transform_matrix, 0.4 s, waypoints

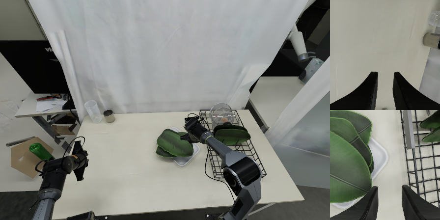R 365 -215 194, 26 -29 -92, -9 -96 28, 28. L 243 346 237, 57 11 -81, 80 14 58, 19. Camera -98 -7 913, 70 -3 -72, -2 -100 3
right matrix: 0.960 -0.092 0.264 0.365 -0.011 -0.957 -0.291 -0.215 0.280 0.276 -0.919 0.194; gripper: 0.028
left matrix: -0.180 0.802 0.569 0.243 0.984 0.143 0.110 0.346 0.006 0.580 -0.815 0.237; gripper: 0.019

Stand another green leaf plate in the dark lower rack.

right matrix: 0.750 0.464 0.471 0.340 0.639 -0.691 -0.337 -0.116 0.169 0.554 -0.815 0.170
left matrix: -0.182 0.801 0.570 0.243 0.983 0.146 0.110 0.346 0.005 0.580 -0.814 0.238
